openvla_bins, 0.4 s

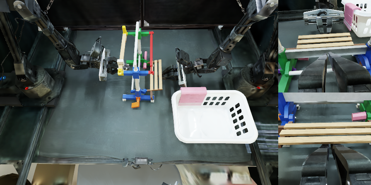R 99 -73 767, -92 17 35, 3 -87 49, 0. L -53 -109 724, 100 7 4, -4 86 -50, 0. Camera 674, -2 -50 -87

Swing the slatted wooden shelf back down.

134 135 139 128 128 128 0 128 129 128 128 128 128 0
